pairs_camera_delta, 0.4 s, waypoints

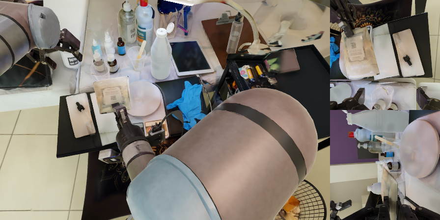R -148 -3 689, -43 -62 66, 1 73 69, 14. L -296 -144 687, 30 44 85, -95 21 22, 87. Camera 752, 4 -49 -87

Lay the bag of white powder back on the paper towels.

R: position x=-6 y=-2 z=-5 rotation rx=-0.6 ry=+0.1 rz=-0.1 grip=-10 | L: position x=+0 y=+0 z=+0 grip=-1
